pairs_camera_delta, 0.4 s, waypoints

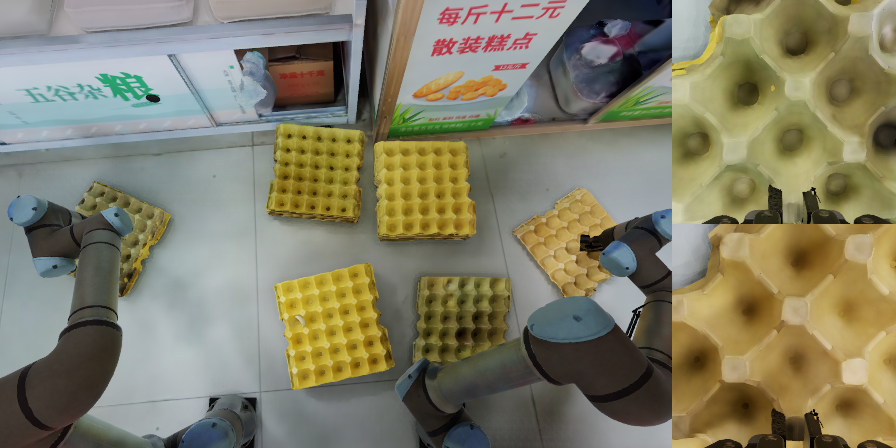R 786 77 1151, 1 25 97, -97 -22 6, 13. L -714 45 1148, 0 25 97, -93 36 -9, 13. Camera 1177, 0 -25 -97

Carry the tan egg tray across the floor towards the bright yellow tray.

R: position x=-1 y=+1 z=+2 rotation rx=-0.1 ry=-0.2 rz=+0.1 grip=-13 | L: position x=-118 y=-72 z=+20 rotation rx=+0.0 ry=-5.1 rz=-19.3 grip=-13
